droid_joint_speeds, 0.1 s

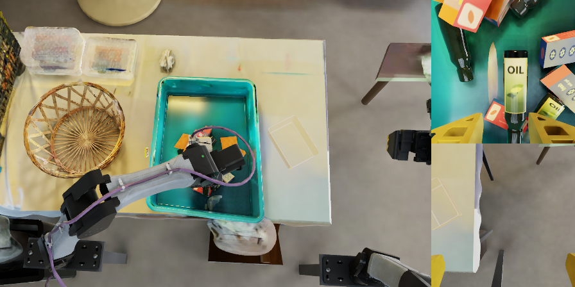R joints -12 77 97 -84 -7 -12, 274 -438 312, 44 3 -90, 3 -100 -2, 93. L joints -62 125 100 -63 -11 -68, 232 40 62, 18 7 -98, 13 -99 -4, 31. Camera -7 -13 1116, 30 2 -95, 6 -100 0

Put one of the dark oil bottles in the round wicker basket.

[0.00, 0.00, 0.00, 0.00, 0.00, 0.00, 0.00, 0.00, 0.02, -0.08, 0.10, 0.00, 0.02, 0.67]
